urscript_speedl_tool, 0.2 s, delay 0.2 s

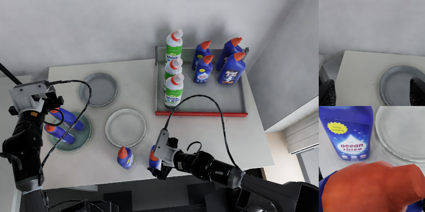R -12 817 145, -62 75 21, 33 1 94, 93. L -365 628 310, -21 47 86, 97 0 23, 65. Camera 974, 0 92 39, 100 0 0

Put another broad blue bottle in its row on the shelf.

speedl(in_tool([-0.016, 0.007, 0.025, 0.00, 0.00, 0.00]), a=5) # right
rq_move(1) # right
speedl(in_tool([0.000, 0.000, 0.000, 0.00, 0.00, 0.00]), a=5) # left
rq_move(74) # left
